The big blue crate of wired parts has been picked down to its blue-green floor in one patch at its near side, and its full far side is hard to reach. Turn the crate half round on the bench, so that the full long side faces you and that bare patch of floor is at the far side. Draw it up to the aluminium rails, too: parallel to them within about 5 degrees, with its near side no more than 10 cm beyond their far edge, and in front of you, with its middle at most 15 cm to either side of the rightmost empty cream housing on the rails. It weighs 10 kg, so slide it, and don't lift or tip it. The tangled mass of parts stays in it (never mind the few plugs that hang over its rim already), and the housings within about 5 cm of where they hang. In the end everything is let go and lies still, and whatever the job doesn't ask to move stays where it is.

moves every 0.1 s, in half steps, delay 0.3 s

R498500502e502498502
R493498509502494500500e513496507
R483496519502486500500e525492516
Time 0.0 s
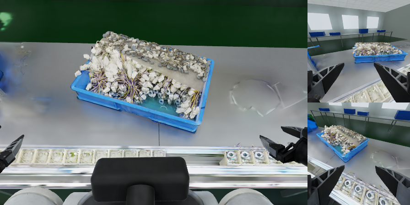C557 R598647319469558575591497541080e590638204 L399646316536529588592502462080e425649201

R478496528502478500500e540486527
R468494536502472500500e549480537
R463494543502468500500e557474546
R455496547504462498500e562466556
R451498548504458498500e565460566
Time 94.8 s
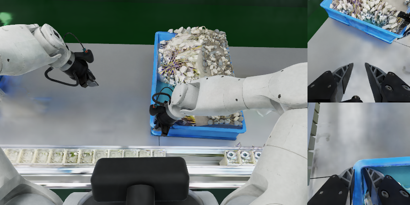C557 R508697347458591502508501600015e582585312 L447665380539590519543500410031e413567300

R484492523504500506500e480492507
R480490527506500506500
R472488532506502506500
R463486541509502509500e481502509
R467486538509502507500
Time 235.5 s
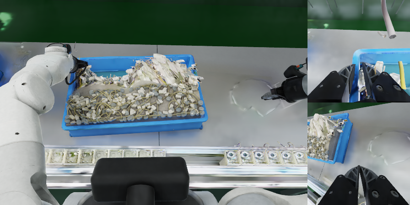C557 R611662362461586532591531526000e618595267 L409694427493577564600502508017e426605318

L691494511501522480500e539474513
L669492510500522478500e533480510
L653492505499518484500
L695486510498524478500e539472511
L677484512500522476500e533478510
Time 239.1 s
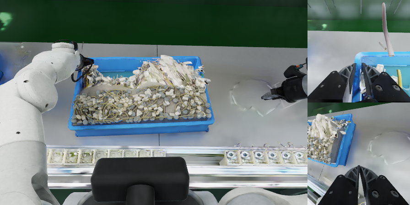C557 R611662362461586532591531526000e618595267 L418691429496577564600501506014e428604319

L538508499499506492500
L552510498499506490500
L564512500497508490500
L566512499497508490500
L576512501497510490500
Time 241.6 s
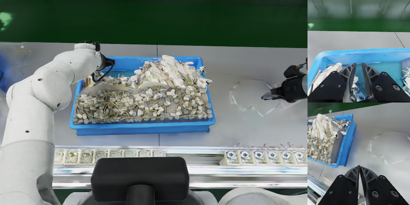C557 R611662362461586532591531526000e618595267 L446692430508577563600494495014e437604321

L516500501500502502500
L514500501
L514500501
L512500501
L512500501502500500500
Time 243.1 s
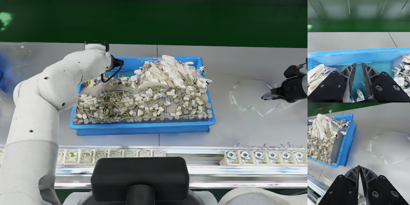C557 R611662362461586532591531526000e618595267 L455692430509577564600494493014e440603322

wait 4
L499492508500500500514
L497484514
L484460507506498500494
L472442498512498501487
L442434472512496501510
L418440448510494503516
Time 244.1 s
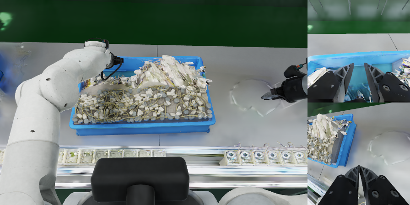C557 R611662362461586532591531526000e618595267 L454689432508576564600495494024e440602321

L398466441500494504510
L394488449490494503500
L395510461486494503500
L404520469486496503500
L434520479490496503500
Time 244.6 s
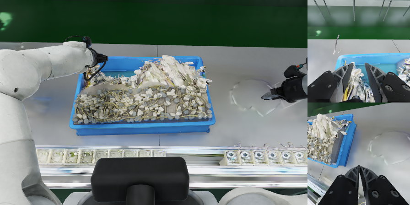C557 R611662362461586532591531526000e618595267 L436677423503572569600497498031e426585316

L459514489494498500500
L488510495
L490506497
L498504498
L500504498
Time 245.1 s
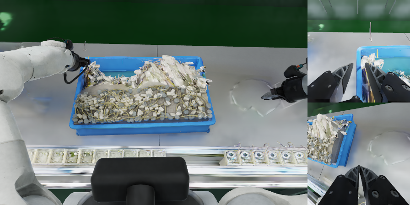C557 R611662362461586532591531526000e618595267 L419680417501578563600498501031e419584313

L500504498
L498504498
L500504498
hold
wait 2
L498506504
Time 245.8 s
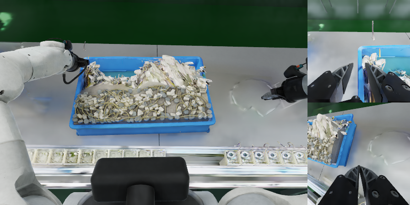C557 R611662362461586532591531526000e618595267 L419681417501578562600498501031e419585313

L501512508500498502500
L503528520
L506538532
L502546534
L500546534
L500536526500498500482
L501528518500498500482
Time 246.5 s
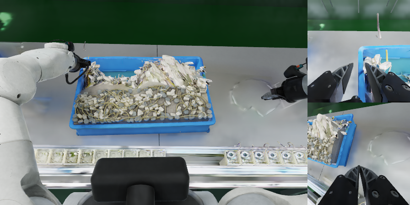C557 R611662362461586532591531526000e618595267 L418688423499578562600500502031e423593316

L503516512500500500490
L494512506
L494506502
L494502500
L494500500
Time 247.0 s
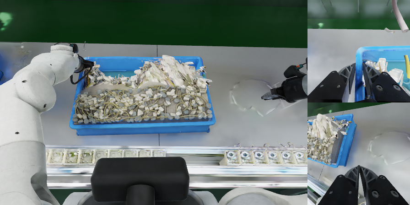C557 R611662362461586532591531526000e618595267 L419694427500578562600499502015e427604319

L494500500
L494500500
L494500500
L494500500
L494500500
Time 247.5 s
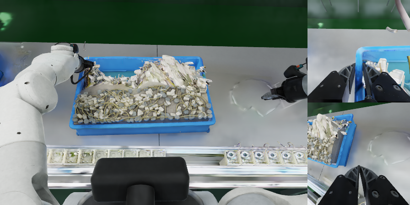C557 R611662362461586532591531526000e618595267 L419694427500578562600499502015e428605319

L500500502
L508498503502500500500
L524500502500502498500
L536502501500504494500
L534498504
L534500502500504496500
L544502501500506494500
L558502502499506492500
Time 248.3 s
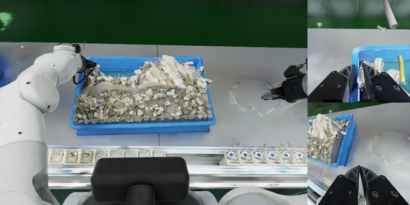C557 R611662362461586532591531526000e618595267 L422695427500578562600498501015e429605319

L570504501497508490500
L572504501497510490500
L582506502499510488500
L592506502499512488500
L596508501497512486495
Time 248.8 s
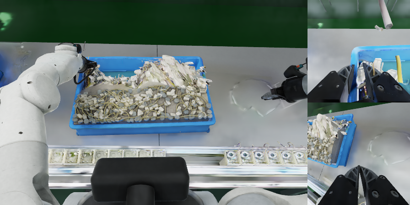C557 R611662362461586532591531526000e618595267 L422695427499579562600500501018e429605319

L600508499497512486505
L626510499497514482500e533502508
L614508500497514484500
L640508498497516480500e533498508
L646506500497518480500e535496508
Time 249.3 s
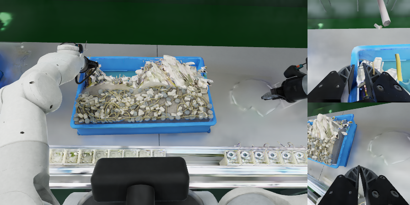C557 R611662362461586532591531526000e618595267 L423695428498579561600502501017e431605320

L630506497497516482500
L680508499496520478500e545492511
L634506495497516482500
L684508495496520476500e543488511
L638504496499516480500
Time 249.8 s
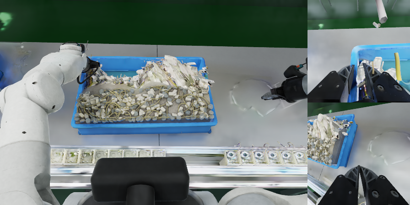C557 R611662362461586532591531526000e618595267 L422695428497579561600503501017e432606320

L688506495496520476500e543486509
L668504494496520476500e537486507
L672500496498520476500e535486508
L670500494497520480500e537484509
L648498496497516486500
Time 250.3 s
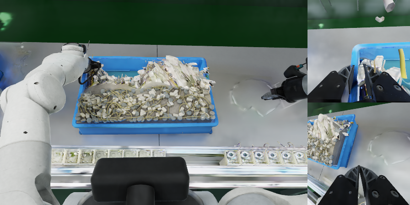C557 R611662362461586532591531526000e618595267 L426696428498579561600502501016e432606320

L684496495496520478500e539478509
L660494497499518480500e531482508
L686494493497520480500e537474509
L642496494497516480500
L690494491496520478500e537474509
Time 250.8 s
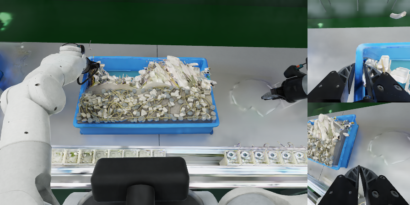C557 R611662362461586532591531526000e618595267 L426696428498579561600502501017e432607320

L642494492499518480500
L688494489496520476500e535474508
L668490492496520476500e530480506
L674488494496520474500e530478506
L644494492497518480500
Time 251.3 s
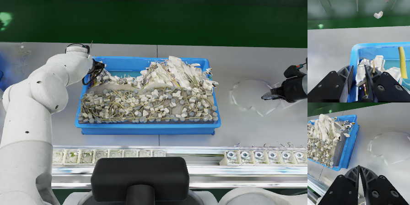C557 R611662362461586532591531526000e618595267 L430697428497579561600503501018e434606320

L688494487494520476500e535476508
L668490492496520476500e528482506
L640492494498518478500
L690492489496522474500e535476508
L668490490496520476500e530480506
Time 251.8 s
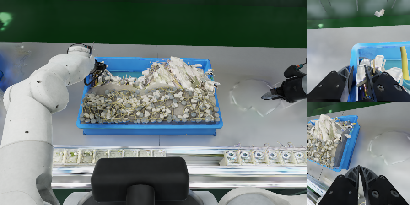C557 R611662362461586532591531526000e618595267 L430697428497579561600504501017e434605321

L642492492497516480500
L688492487496520476500e535476508
L668490492498520476500e530482506
L638492490497516480500
L688490487496520476500e535476508
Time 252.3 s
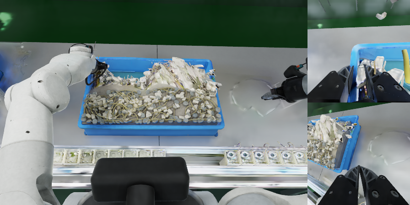C557 R611662362461586532591531526000e618595267 L434697427497579561600503500017e435605321

L662488493496520476500e528482506
L686490487496520476500e535474508
L640492490497516480500
L690488487496520476500e535474508
L672488490498520476500e530478506
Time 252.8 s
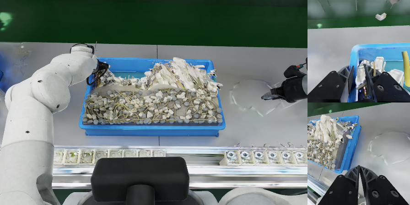C557 R611662362461586532591531526000e618595267 L434697428498579561600503500017e435605321

L644490490499518480500
L687490485496520476500e535474508
L670488488496520476500e530482506
L670486490498520474500e530480506
L642490488497516482500
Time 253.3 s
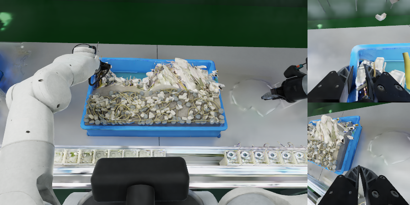C557 R611662362461586532591531526000e618595267 L437697427497579561600503500016e436605321

L685488485496522474500e532474506
L638488490499518480500
L679486485496520476500e532476506
L666486488496520476500e530482504
L666486490498520476500e530482506
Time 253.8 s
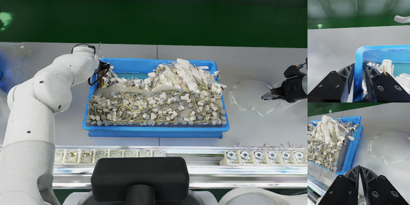C557 R611662362461586532591531526000e618595267 L439697427498579561600503499017e436606321

L679486485496520476500e532476506
L669486486496518476500e530480506
L642488490497516482500
L685486483496520478500e539476507
L668486488498520476500e530482504
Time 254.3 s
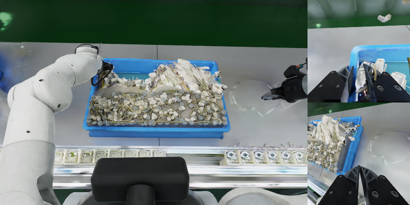C557 R611662362461586532591531526000e618595267 L437697428498579561600502500017e437605321

L640486490497516480500
L691484485496520476500e538478505
L668484488498520478500e530484504
L689482483496520476500e536476505
L668484488496520476500e532482506
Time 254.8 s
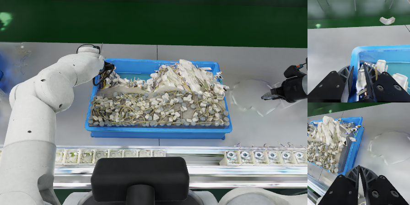C557 R611662362461586532591531526000e618595267 L440697428498579561600503499017e437605321

L691482483496520476500e536474505
L667484486496520476500e530480504
L691482481496520476500e534472506
L500500500500500500500
L500500500
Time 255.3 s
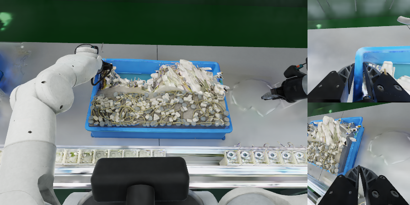C557 R611662362461586532591531526000e618595267 L441697428498579561600503499017e437606321

L492500503
L492500503
L494500500
L492500501
R500500500500500500540 L498500500502498502514
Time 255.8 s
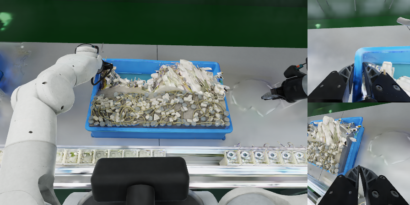C557 R611662362461586532591531526000e618595267 L440697428499579561600503499015e437607321

R500500500500500500540 L504498502502498502507
R500500500500500500540 L508488493
R500500500500500500540 L509478489
R500500500500500500529 L506440472
R500500500500500500514 L505406456
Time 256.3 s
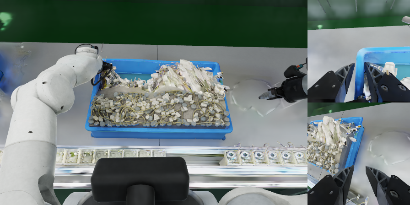C557 R611662362461586532591531526036e618595267 L439697428497579562600504500023e436605321

L500382438500502498510
L493376426498502498510
Re498484502 L472388416494500498540
Re496482502 L457398409492500497540
R500488506 L448418413492500497526
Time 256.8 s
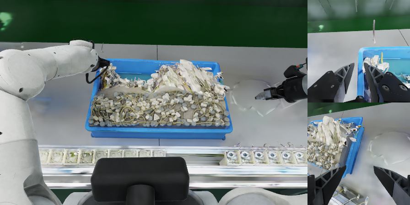C557 R611662362461586532591531526071e618595267 L438679417497580560600504500028e427583315

R498494504 L448432421492500497508
R502506498 L468458448494500496500
R502504498 L484474475
L497490488
L502496496
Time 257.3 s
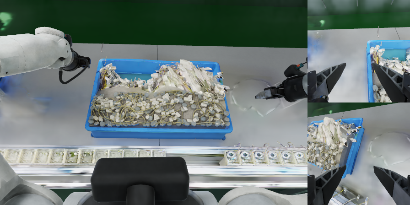C557 R611662363461586533591531527071e618593267 L426659396498584554600502500071e413563298

L506498500e508494501
L504498500
L504496500
L504496500
L504498502
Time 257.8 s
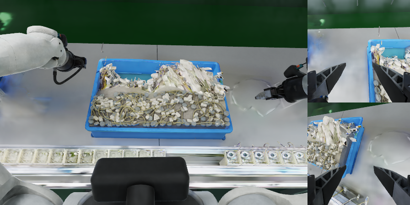C557 R611662362461586532591531526071e618593267 L425658393499585553600501500071e411561294

hold
hold
hold
hold
hold
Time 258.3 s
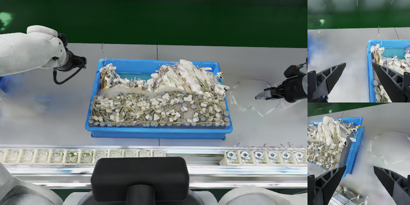C557 R611662362461586532591531526071e618593267 L425657393499585553600501500071e412561294

hold
hold
hold
hold
hold
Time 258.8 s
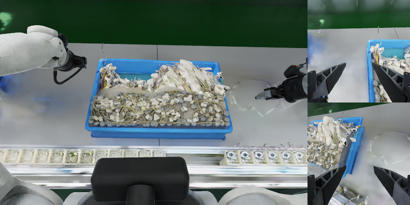C557 R611662362461586532591531526071e618593267 L425657393499585553600501500071e412561294

hold
hold
hold
hold
hold
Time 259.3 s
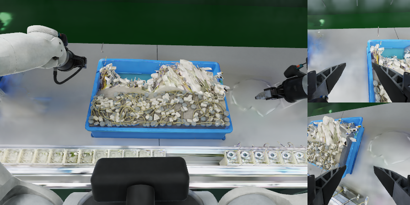C557 R611662362461586532591531526071e618593267 L425657393499585553600501500071e412561294

done
